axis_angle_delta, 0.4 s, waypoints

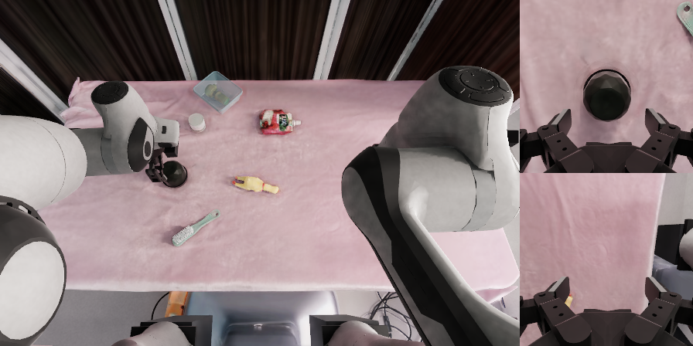R 320 -238 300, -3 0 -100, -100 -3 3, 85. L 490 274 105, 0 0 -100, -100 -4 0, 85. Camera 126 -18 869, 40 1 -92, 0 -100 -2

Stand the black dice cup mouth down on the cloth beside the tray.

left position: 0.2 0.0 -7.0; rotation: 0.67 0.64 -0.37 0.2
